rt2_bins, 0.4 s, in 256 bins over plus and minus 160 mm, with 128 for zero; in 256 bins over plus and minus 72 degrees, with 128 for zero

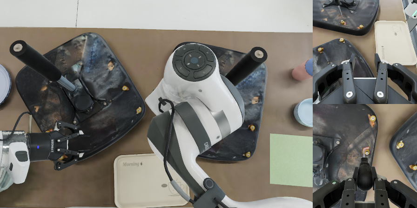R 561 -48 230, -2 -1 -100, 6 100 -1, 26. L 422 224 231, 5 -73 -68, -100 -7 0, 45. Camera 450 15 874, 15 -1 -99, 1 -100 1

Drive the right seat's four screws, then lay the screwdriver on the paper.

0 127 128 127 128 128 127 255 128 128 128 128 128 128 125
